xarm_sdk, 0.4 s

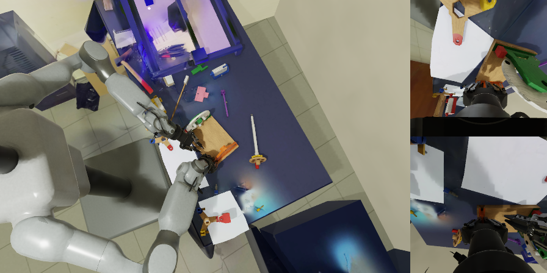R 593 -123 40, 47 16 -87, -33 94 -1, 10. L 541 -57 69, 49 -50 -71, 78 61 11, 20. Camera 461 -308 1344, 9 23 -97, 93 -36 0
right.set_servo_cartesian([592.7, -122.5, 39.8, -179.6, 29.9, -160.2])
right.set_gripper_position(96)
left.set_servo_cartesian([541.4, -57.5, 68.9, 171.2, 43.8, 121.8])
left.set_gripper_position(191)

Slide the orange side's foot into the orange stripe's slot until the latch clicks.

right.set_servo_cartesian([575.6, -119.9, 40.1, -180.3, 29.6, -164.3])
right.set_gripper_position(0)
left.set_servo_cartesian([545.4, -59.0, 75.5, 170.8, 44.4, 121.7])
